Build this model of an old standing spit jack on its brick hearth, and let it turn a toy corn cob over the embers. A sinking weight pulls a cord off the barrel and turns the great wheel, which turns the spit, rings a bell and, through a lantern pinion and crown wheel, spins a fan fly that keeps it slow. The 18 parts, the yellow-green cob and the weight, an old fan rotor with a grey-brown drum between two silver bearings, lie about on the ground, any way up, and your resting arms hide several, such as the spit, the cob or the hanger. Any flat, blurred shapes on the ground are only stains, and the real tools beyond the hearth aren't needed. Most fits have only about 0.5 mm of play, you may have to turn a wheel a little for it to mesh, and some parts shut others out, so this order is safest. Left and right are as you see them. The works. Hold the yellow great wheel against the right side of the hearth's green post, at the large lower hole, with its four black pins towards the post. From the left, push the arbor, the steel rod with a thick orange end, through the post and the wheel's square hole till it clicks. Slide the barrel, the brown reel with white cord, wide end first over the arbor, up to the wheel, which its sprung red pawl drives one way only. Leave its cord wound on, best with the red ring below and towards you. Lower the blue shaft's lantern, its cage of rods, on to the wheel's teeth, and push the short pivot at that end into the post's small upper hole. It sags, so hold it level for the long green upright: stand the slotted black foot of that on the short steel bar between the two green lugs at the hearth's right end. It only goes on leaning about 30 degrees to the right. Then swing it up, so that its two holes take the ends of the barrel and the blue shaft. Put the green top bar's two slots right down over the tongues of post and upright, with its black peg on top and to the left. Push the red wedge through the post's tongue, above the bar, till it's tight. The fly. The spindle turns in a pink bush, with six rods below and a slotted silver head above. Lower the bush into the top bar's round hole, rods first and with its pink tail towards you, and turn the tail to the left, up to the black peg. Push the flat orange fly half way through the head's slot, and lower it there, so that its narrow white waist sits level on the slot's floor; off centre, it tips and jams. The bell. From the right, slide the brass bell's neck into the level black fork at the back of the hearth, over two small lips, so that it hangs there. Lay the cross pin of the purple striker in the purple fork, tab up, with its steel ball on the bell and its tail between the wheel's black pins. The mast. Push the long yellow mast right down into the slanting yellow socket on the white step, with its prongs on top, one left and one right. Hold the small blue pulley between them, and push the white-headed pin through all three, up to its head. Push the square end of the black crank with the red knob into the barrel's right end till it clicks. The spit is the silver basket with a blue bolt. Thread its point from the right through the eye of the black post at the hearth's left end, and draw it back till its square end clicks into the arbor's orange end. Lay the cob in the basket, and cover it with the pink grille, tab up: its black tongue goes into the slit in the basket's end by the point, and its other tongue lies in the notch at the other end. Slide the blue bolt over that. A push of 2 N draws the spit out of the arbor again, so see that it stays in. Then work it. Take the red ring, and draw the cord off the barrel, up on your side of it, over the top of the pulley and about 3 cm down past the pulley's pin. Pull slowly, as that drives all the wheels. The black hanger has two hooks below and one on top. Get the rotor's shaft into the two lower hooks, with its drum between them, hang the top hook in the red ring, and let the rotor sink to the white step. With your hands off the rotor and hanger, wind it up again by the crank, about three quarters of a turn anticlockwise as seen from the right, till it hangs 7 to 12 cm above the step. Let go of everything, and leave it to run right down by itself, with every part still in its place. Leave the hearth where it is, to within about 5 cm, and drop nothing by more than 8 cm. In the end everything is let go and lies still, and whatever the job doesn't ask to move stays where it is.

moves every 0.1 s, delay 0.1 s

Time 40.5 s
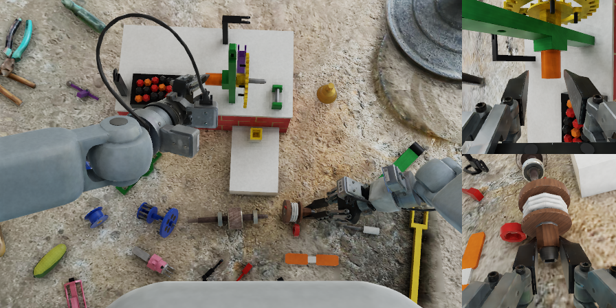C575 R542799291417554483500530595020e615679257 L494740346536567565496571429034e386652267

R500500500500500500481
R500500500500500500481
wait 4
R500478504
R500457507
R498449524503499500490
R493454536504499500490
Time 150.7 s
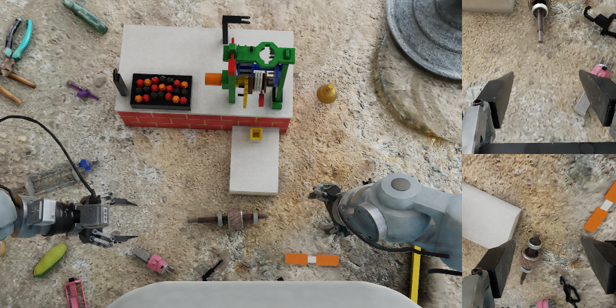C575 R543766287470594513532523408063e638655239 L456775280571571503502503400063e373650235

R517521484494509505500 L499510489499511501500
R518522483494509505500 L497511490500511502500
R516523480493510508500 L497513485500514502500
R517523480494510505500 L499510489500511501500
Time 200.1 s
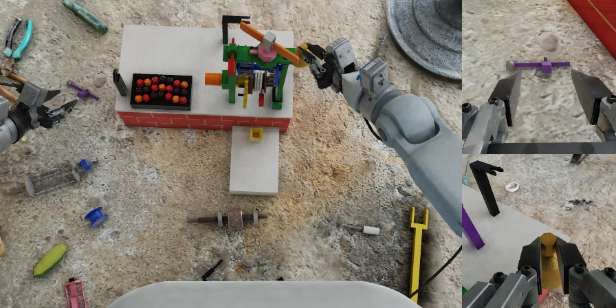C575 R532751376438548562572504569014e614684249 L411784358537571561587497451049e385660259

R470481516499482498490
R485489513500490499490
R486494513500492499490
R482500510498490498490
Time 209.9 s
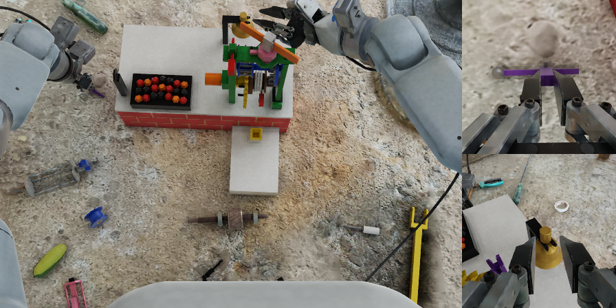C575 R513738382425551542551504586024e606679268 L418796369508599513587500451012e417663288

L498501499
L500501499500500500516
L499501499500500500516
L499501499500500500513
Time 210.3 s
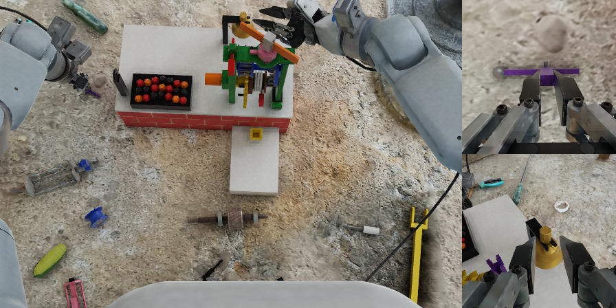C575 R513738382425551542551504586024e606679268 L418797369507599513587500451023e417663288

hold
hold
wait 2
L500500500506500496500
L500499501513500493500
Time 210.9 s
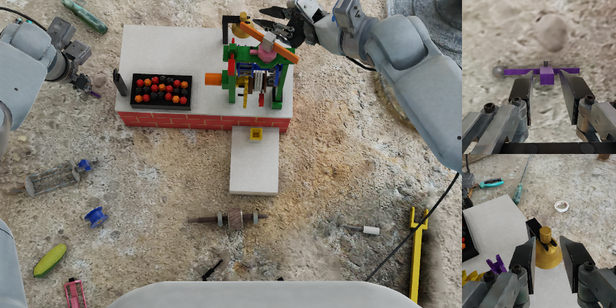C575 R513738382425551542551504586024e606679268 L416796370510597520587501451026e412663284

L501500496514500491500
L510501495514501489500
L510501496514500489500
L503501496514500490500
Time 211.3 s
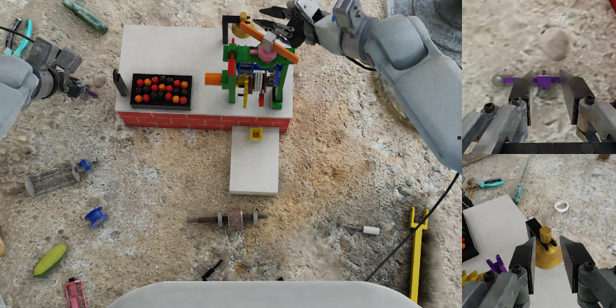C575 R513738382425551542551504586024e606679268 L417795370521590538587501451026e402663277

L503501497514500491500
L502501497514500491500
L501501497514500491500
L498501497514499491500
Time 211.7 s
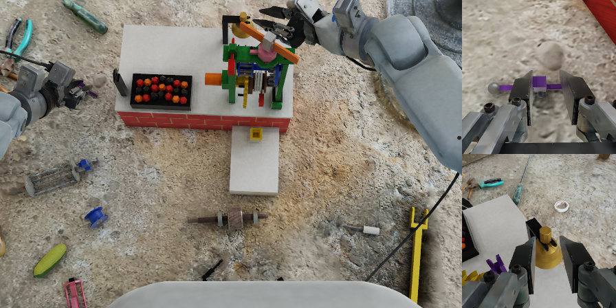C575 R513738382425551542551504586024e606679268 L419794370532576557587500450026e398667270

L497502497508499495500
L498504497
hold
hold
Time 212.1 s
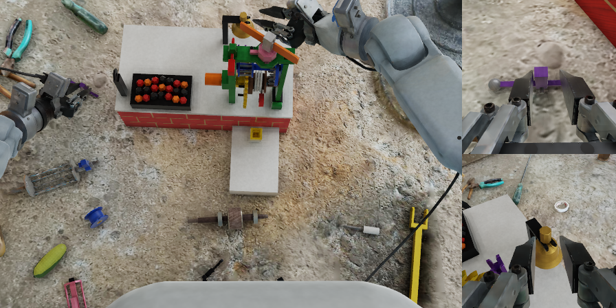C575 R513738382425551542551504586024e606679268 L418794369535570562587500451026e399672267

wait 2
L498498503
L496498505502500499500
L496498504
L497501500
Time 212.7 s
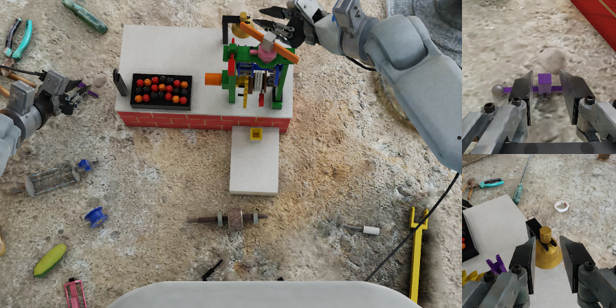C575 R513738382425551542551504586024e606679268 L417793370536569563587500451026e400672267

L498501499499499500474
L499501499499499500474
L499501500500500500484
L500500500500500500489
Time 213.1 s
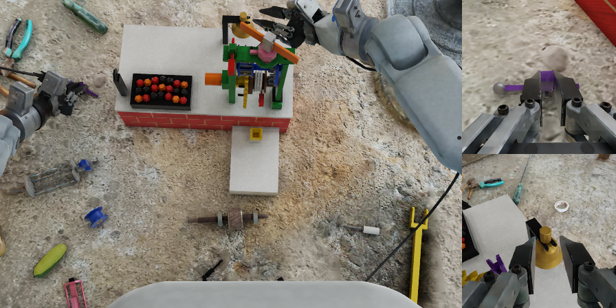C575 R513738382425551542551504586024e606679268 L417794370535569563587500451012e400672267

L500500500500500500489
L500500499500500500489
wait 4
R507500506 L501486500
R515500512501499499500 L503471500500501500490
R520500517 L506461502
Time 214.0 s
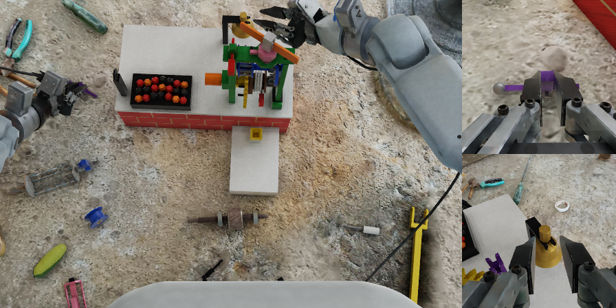C575 R515738384424550542550503586024e606678269 L415789370534569563587501451012e396668266

R520503506502497496539 L519463501501505499490
R519508493504494492539 L526466499501507500490
R519510488505493491530 L525468500500507500490
R516508485504492491512 L525468500500508500490
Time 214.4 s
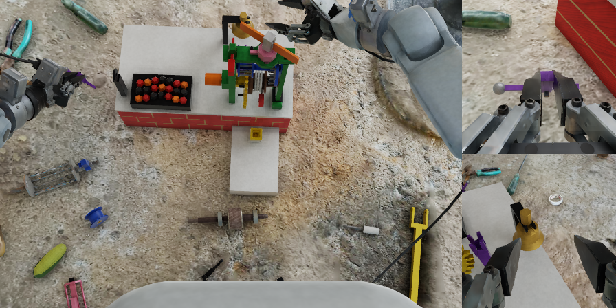C575 R524741383426556539543494590062e609675269 L423774370539569561583502444012e386656263

R513507483504491491500 L526468500501509500490e489485494
R513506483505491491500 L526469500501508500490e490487493
R513507482505492491500 L527468501502508499490
R513508481505492491500 L528468501502509499490
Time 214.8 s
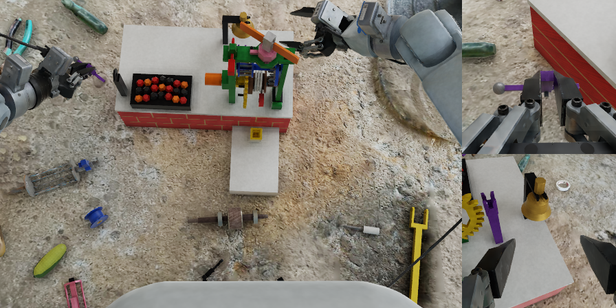C575 R529744377429561535532484593063e614672268 L431764369545569557577503436012e383651262

R512508481505491491500 L526469501501509500490
R512510479504491491500 L527471500501509501490
R513510479504491491500 L528472500501509500490
R513508480504491491500 L529473499501510500490
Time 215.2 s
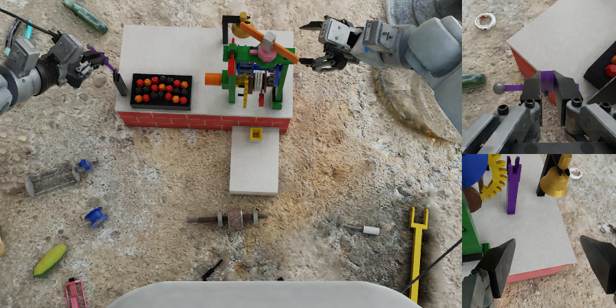C575 R536749369434568531517473595063e619669264 L443751369553568551566505425012e381645263

R513509478504491492500 L528474499501510501490
R513508477504491492500 L530474500501510501490
R514510477503491492500 L531475500501510500490
R513510476503490492500 L532477500502511500490e504499506
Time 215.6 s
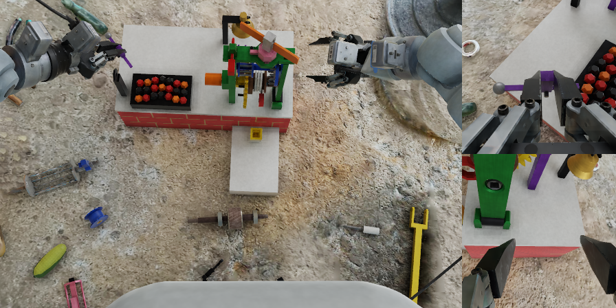C575 R542752362438573527503467594063e624666261 L453743369558568545557506418012e381642264

R514510475503489492500 L533480499502512501490e505501508
R514510475502490492500 L534480500501511501490
R515511474502490492500 L535483500501512501490
R514510472502489493500 L536484501502513500490
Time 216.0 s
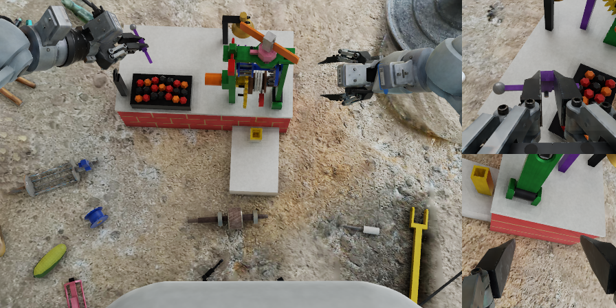C575 R550756351443580521484464592063e628662258 L468735367565568534539509409012e385642270

R515511472502489493500 L533487501502512500490
R515511472501489493500 L532492502502511501490
R515511470501489493500e507496488 L534495502502512502490
R515511472501490493500e507496488 L533497501502512501490
